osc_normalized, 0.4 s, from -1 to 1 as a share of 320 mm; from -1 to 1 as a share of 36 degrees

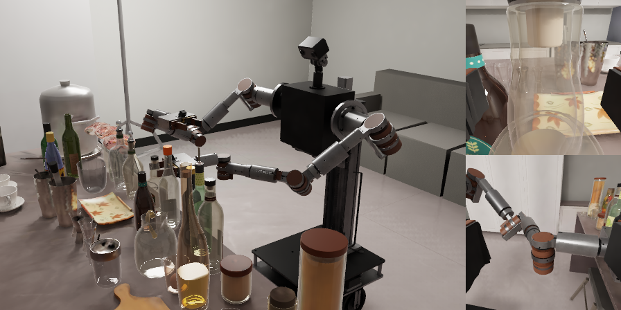R 644 -143 272, -17 98 0, 98 17 0, 72. L 890 20 180, 100 -9 0, -9 -100 -1, 72. Base. Camera 1579 1551 842, -53 -78 -34, -83 56 0

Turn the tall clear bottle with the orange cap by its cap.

[0.000, 0.000, 0.000, 0.000, 0.000, 0.000, -1.00, -0.066, 0.012, 0.117, -0.011, -0.019, 0.099, -0.99, 0.000, 0.000, 0.000]
